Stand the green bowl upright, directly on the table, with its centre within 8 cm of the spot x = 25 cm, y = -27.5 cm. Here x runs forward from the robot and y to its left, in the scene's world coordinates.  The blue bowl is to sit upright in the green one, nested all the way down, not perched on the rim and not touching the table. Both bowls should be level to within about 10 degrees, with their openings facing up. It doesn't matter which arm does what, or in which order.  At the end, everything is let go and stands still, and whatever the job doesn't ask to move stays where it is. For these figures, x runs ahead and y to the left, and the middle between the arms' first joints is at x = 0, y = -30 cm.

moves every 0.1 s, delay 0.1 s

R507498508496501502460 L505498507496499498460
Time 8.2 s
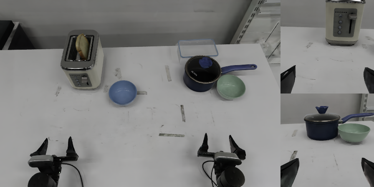C559 R572698315510512599599499490088 L413695314496511599600497505088

R513496515492502505460 L511497513492498496460
R519489526490502508472 L517491523488496493471
R524485533489502509491 L520488529486494490490
R531487541486502511500 L526490537483493488500
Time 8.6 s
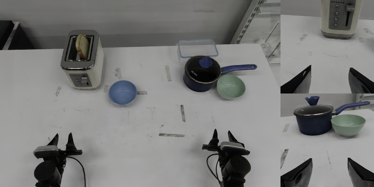C559 R580697323514530595599505484047 L420694321495529595599491507047

R535490545483503512500 L531493542479492487500
R537494547481503513500 L534498544477492486500
R537499546480504513500 L535502543476492486500
R537503545479504514500 L535506541474492486500
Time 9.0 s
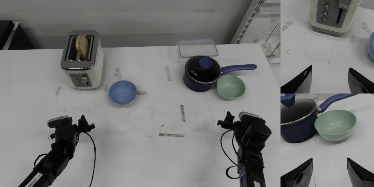C559 R595694340513552584596516476046 L433691338494555583596480520047

R537505543478504514500 L536508540474493486500
R535508541477504514500 L534511536474494487500
R533510539476504515500 L533513532474494487500
R528512532478504514500 L527514526475494488500
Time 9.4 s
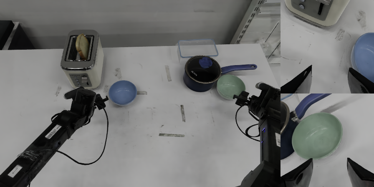C559 R611694358507574567591523465046 L447692355501579562590472534047

R522514525479504513500 L522515520477495490500
R515514517482504511500 L516514513481496492500
R511513512485503510500 L512513509484497494500
R508511506488503507500 L508511506487497496500
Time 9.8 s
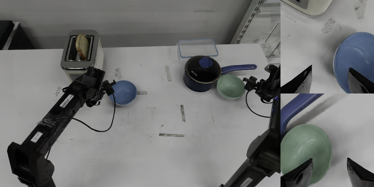C559 R619696367499586550586527456046 L455695363508590543584471545047

R505510503491502506500 L505510504490498497500
R501508500494501504500 L502509500494499499500
R499507499496501502500 L500507499496499500500
R498505500 L500506499
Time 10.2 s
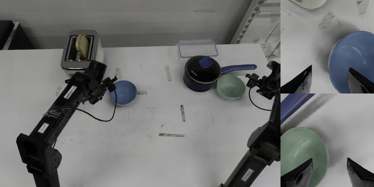C559 R621698368496590544584527453046 L456696364510593536583472549047

R499505501 L500506499
R499505501 L500506500
R499505501 L500506500
R499504500 L500505500
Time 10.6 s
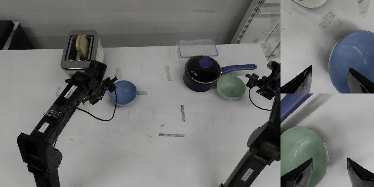C559 R621698368496590543584527452046 L456697363510593535583473549047

L500502500
hold
hold
hold
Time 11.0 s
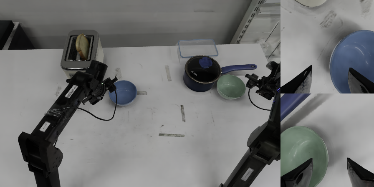C559 R621699368495590543584527452046 L456697363509593534583473550047

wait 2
R497509502 L505509500
R493518503 L510518501
R492523504501500500494 L511524502500500500494
R493520506502500499494 L509525504501500500494
R497514506502500499488 L506519505502500500488
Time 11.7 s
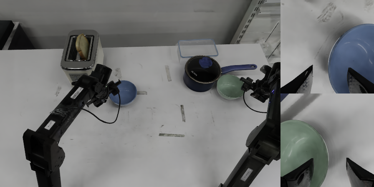C559 R618708369495591542583527452041 L460705363510594533583474550042

R498510504502500499488 L505514505502500500488
R500504502502500500488 L502506503501500500488
R500500501501500500488 L500503502501499501488
R500496501501500500488 L499501501500499501488
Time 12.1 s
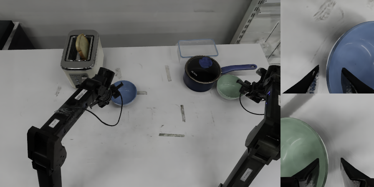C559 R617711370495590543584527452023 L461709364510593534583473549025

R500497501501500500488 L499501501500500500488
R500497501501500500490 L499500500500500500489
R500497501501500500492 L499500500500500500491
R500497500501500500494 L500500500500500500493
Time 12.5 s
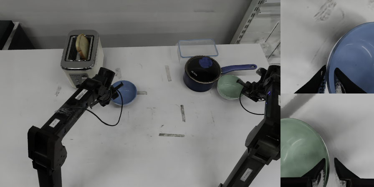C559 R617711370495590543583527452005 L461709364509593534583473550008

R500497500501500499495 L500500500500500500495
hold
hold
hold
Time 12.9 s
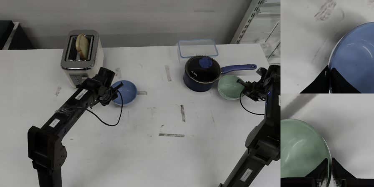C559 R617710370496590543584527452004 L461709364509593534583473550003

R500500500500500500504 L500500500500500500504
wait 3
R502496491 L500497500
R503493482 L500494500
R502489469 L500490500
R499488461 L500487500
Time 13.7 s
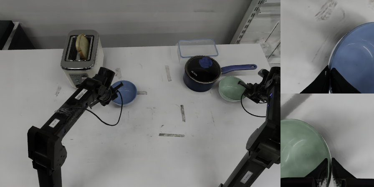C559 R617708363496590543583527451004 L461708364509594534583474550003

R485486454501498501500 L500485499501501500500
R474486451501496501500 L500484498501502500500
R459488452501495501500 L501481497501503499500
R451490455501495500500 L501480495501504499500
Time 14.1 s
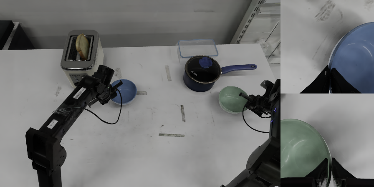C559 R608703344495590543584527454003 L460703363509594534583474549003

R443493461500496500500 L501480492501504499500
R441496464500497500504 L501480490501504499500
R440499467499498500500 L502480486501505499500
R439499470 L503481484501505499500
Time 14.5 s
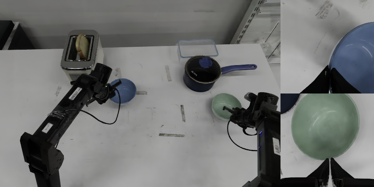C559 R584700331492589544588528461000 L460697360511594534585474545003

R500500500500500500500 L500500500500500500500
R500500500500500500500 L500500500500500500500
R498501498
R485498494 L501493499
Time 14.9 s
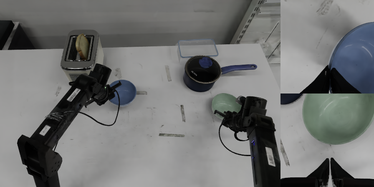C559 R577699329490589545588528463000 L460696358511594533586475544003

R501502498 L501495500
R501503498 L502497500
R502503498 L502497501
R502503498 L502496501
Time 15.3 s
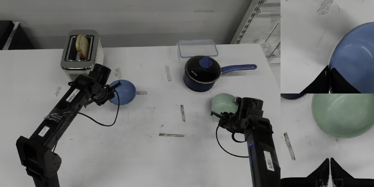C559 R577699329490589545588528463000 L460696358511594533586475544003

R501501499 L501496501
L501497501
L500498501
hold
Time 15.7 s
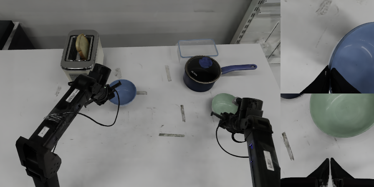C559 R577699329491589544588528462000 L460695358511594533586474544003

hold
R510496505499498500540
R520491511497497501540
R534488519497494501534
R541488523496491501514
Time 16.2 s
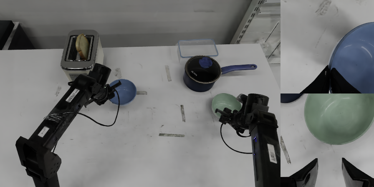C559 R585697333490591541588527462042 L460695358511594534586474544003

R546494524495490502500
R545498524495490502500
R538503519495490502500
R530506516496491502500
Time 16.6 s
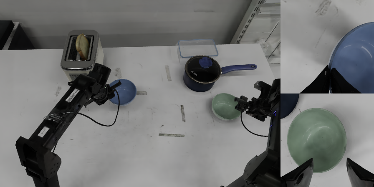C559 R604696342485593534591526468045 L460695358511593534586474544003

R520507511496492502500
R514507508497494502500
R505504504499496502500
hold
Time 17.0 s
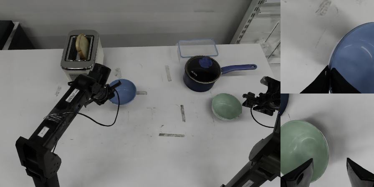C559 R611699345482594529593526473045 L460695358511593534586474544003

R498499501
R498499501
R498499501
hold
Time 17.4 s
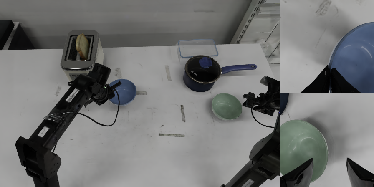C559 R611699345481594529593527474045 L460695358511593534586474544003

hold
hold
hold
R498510501
R496520503
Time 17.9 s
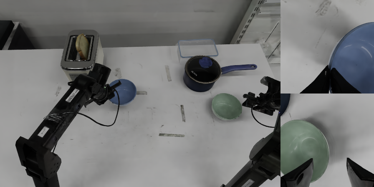C559 R610699345480594529593527475045 L460695358511593534586474544003

R493527504500500500494
R492527505501500499494
R494521504501501499488
R497515503501501499488
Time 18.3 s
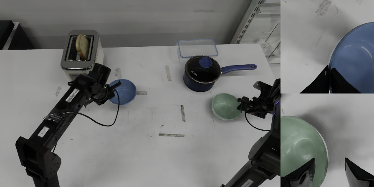C559 R608710346479594528593528475036 L460695358511593534586474544003

R499507502501501499488
R499502501500500499488
R499500500500500499488
R499500500500500499488
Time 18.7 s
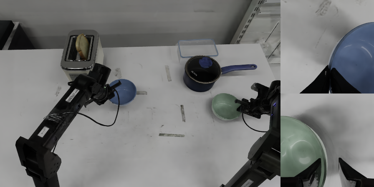C559 R607712347480593529593528475018 L460695358511593534586474544003

R500500500500501499490
R500500500500501499492
R500500499499501500495
hold
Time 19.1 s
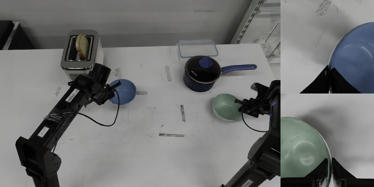C559 R607711347480593530593528475004 L460695358511593534586474544003

hold
hold
R501500500500500499504
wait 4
R493493497 L500498499
R486485494 L500495499
R470481490 L501493497500501500500
R459482488 L501492495500502500500
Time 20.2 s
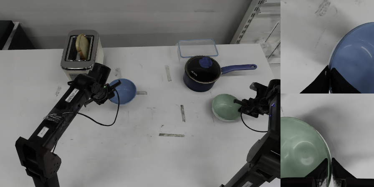C559 R603707344483594528593525474003 L460694358511593534586473544003

R447486484 L501493492500503500500
R441488481 L501494490500503500500
R436490480 L501496488499503500500
R435491481501501502500 L501497486499503500500
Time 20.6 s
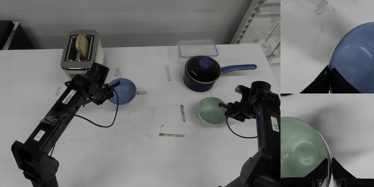C559 R581703337482594527594525476003 L460691355513593535587472541003

R435494480501502502500 L502498485499503500500
R435496480502502502500 L502498484500503500500
R435497480502503502500 L502499485
R435497480502503502500 L502499486500503500500
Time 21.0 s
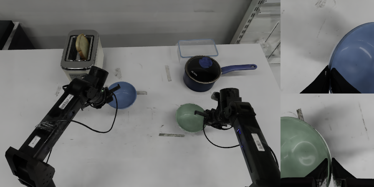C559 R556702328482595527594524477003 L460689350514593534588473538003

R435499480501503502500 L502499488
R436500480501503502500 L502500488
R436503480501504502500 L502500489500502500500
R437504480501504502500 L501500489
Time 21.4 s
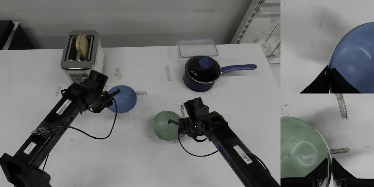C559 R531702320482595527594524478003 L460689345515593534589472536003

R441506482501504502500 L501500491
R446506484502504502500 L502501491
R452505488502504502500 L502501492500501500500
R458506491502503502500 L501501493
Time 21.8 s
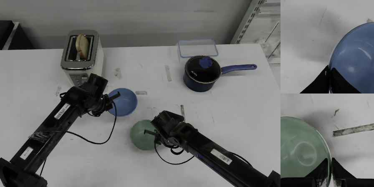C559 R510706312483595527594523477003 L461689342516593534590472534003

R468508494502503502500 L500501494
R474509496502502502500 L500501495
R483508499502502502500 L501501495
R489507501502502502500 L501501496
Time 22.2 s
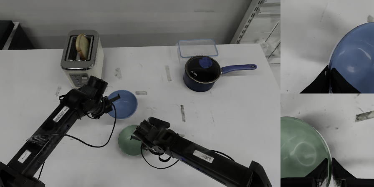C559 R501710309484595528594523476004 L461689340516593534590472534003

R495504502 L500501497
R498502502
R500502501
R501502501
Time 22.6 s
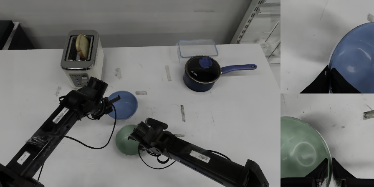C559 R499711310482594529593526475004 L461689339516593534590472534003

hold
hold
hold
hold
hold
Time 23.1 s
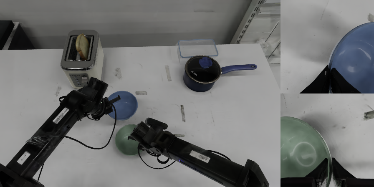C559 R499711310482594530593526475004 L461689339516593534590472534003

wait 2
R501501500500500499524
R500501500500500499524
R501491499500499501515
R503481498
R512470497500499502540 L503499490
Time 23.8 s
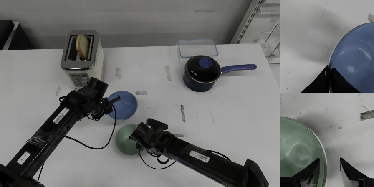C559 R501710309484594530594524474026 L461689339516593534590472534003

R520465497499499501540 L507498480500501499500
R535465495499499501526 L511498467501501498500
R546468493499499501507 L513499460501500497500
R550475492 L514501458501499496500
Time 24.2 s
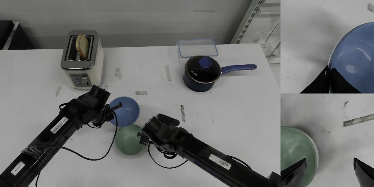C559 R513697309483594531593526473066 L464689328518592534590471532003

R549483491 L514503459501499496500
R541490492499497501500 L511506465502498496500
R534492493499497501500 L510508471502498496500
R524495495499497501500 L506507482502498497500
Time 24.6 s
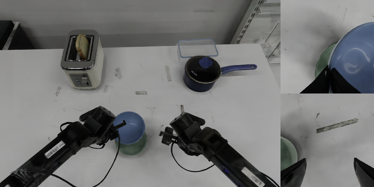C559 R531692306484594530593525472066 L468691313522591536588466532003

R518496496499497501500 L505506488
R507497497500497502500 L502503495
R500497498500497502500
R497497499500498502500
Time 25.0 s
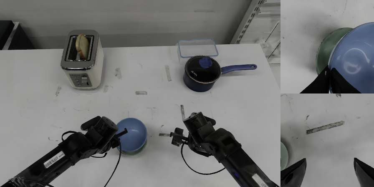C559 R536692305484594530593524473066 L470692309523590536588464532003

R497497499
R497497499
R497497500
R497497500
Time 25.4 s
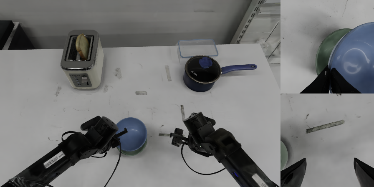C559 R536692305483594529593525474066 L470692310523590537587464533003

R498498501
R498498501
R499498501
hold
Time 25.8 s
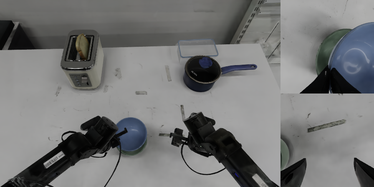C559 R535692305482594529593526474066 L470692310523590537587464533003

hold
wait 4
L501509500
L502517500
L502514500
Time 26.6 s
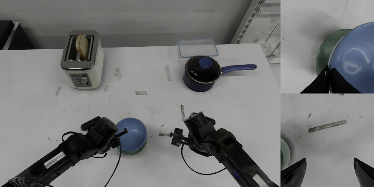C559 R535691305482594529593526475066 L469696309523590537588464533003

L503511501
L502511501
L501513500
L502511500
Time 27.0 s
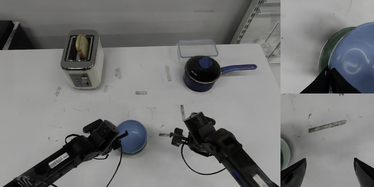C559 R535691305482594530593526475066 L470700310523590537587464533003

L502508501
L501507501
L501507500
L501508500
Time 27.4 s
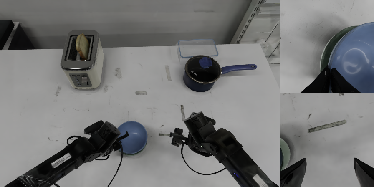C559 R535691305482594530593526475066 L470703310523590537587464533003

L501508500
L501505500
hold
hold
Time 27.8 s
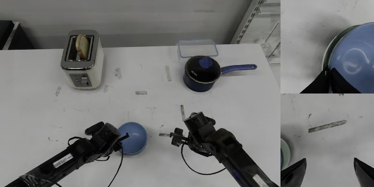C559 R535691305482594530593526475066 L470705310523590537587464533003

hold
hold
L501500500500500500518
L502500501500500499518
L499492500500500500512
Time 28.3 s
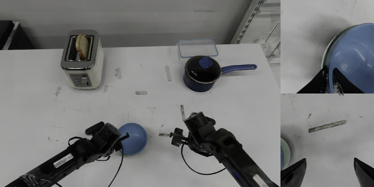C559 R535691305482594530593526475066 L471704310524589538587463532019

L494484497
L483472494499500501540
L475465493499500500540
L463468489498501501532
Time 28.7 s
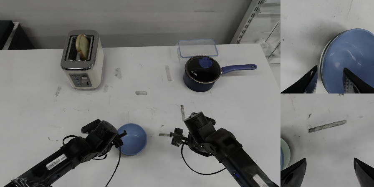C559 R535691305482594530593526475066 L466694310524589540586461533052

L455473486497502502514
L456482486497503502505
L461488487498503501500
L471494489498503501500
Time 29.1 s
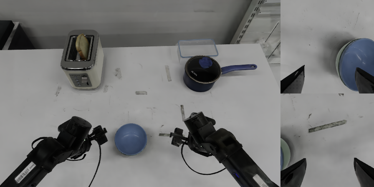C559 R535691305482594530593526475066 L450685307524589540586462534065

L478498491497503501500
L489501493498503500500
L497501495499503500500
L501501496
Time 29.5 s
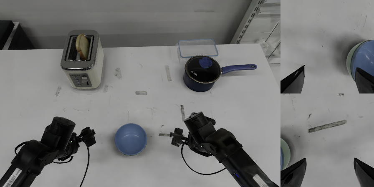C559 R535691305482594530593526475066 L444684305523589539587463533065

L501501497
L501501497
L501501497
L501501498
hold
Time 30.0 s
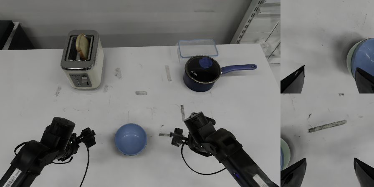C559 R535691305482594530593526475066 L445684305524589538587463532065

hold
hold
hold
hold
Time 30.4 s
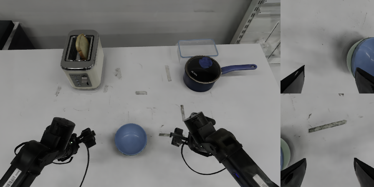C559 R535691305482594530593526475066 L445684305524589538587463532065

hold
hold
hold
hold
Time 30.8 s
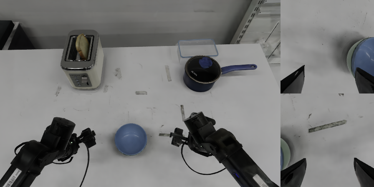C559 R535691305482594530593526475066 L445684305524589538587463532065

hold
hold
hold
hold
